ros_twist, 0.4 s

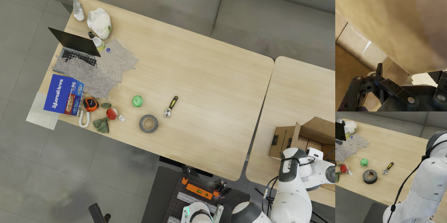R 499 -349 234, 7 -7 -100, -69 72 -10, 87. Camera 383 345 1403, 10 4 -99, 37 -93 0

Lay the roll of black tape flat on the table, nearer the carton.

twist: {linear: {x: -0.007, y: 0.007, z: 0.059}, angular: {x: 0.00, y: 0.00, z: 0.00}}
gripper: {position: 0.088}
